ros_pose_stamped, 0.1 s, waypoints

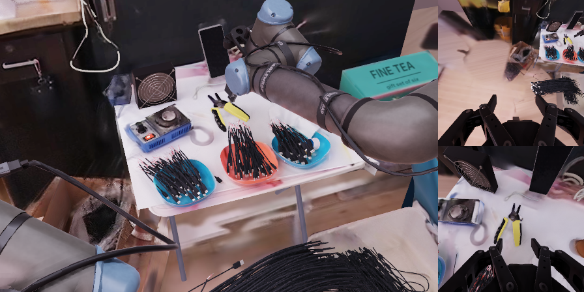R 936 -308 91, 34 9 -94, 25 -97 0, 69. L 369 365 418, 46 -1 -89, 1 -100 2, 87. Camera -90 302 998, 65 -34 -68, -47 -88 0
right_pose: {position: {x: 0.9363, y: -0.3075, z: 0.0915}, orientation: {x: -0.976, y: -0.125, z: -0.177, w: 0.023}}
right_gripper: {position: 0.0686}
left_pose: {position: {x: 0.3686, y: 0.3655, z: 0.4175}, orientation: {x: 0.971, y: 0.008, z: 0.237, w: 0.007}}
left_gripper: {position: 0.0871}

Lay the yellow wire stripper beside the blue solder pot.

right_pose: {position: {x: 0.9163, y: -0.3126, z: 0.1066}, orientation: {x: -0.975, y: -0.132, z: -0.179, w: 0.024}}
right_gripper: {position: 0.0876}
